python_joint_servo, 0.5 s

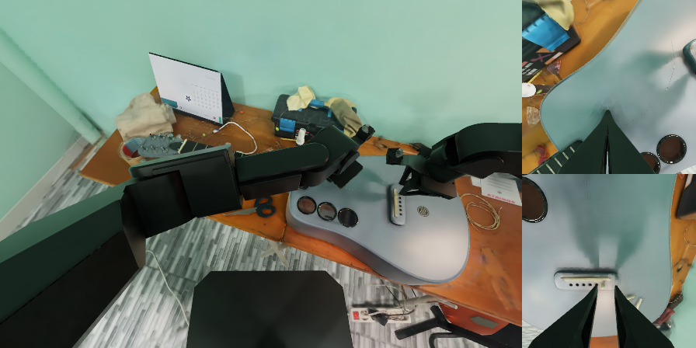R joints -32 64 53 -102 -53 39 66, 436 -313 125, 6 13 -99, 96 -29 2, 25. L joints 44 1 -79 86 41 27 -74, 485 -156 109, 22 -30 -93, -79 -61 1, 0. Torso joints 100. Base. Camera 217 28 573, 50 0 -87, 0 -100 0
right.servo_j([-0.551, 1.114, 0.917, -1.785, -0.923, 0.680, 1.151])
right.gripper.move(0.025)
left.servo_j([0.774, 0.015, -1.379, 1.494, 0.722, 0.480, -1.284])
left.gripper.move(0.000)
torso.move(0.100)
base.move(0.000, 0.000, 0.000)

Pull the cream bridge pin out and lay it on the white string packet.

right.servo_j([-0.542, 1.107, 0.920, -1.774, -0.913, 0.681, 1.144])
right.gripper.move(0.024)
left.servo_j([0.771, 0.006, -1.386, 1.474, 0.722, 0.476, -1.285])
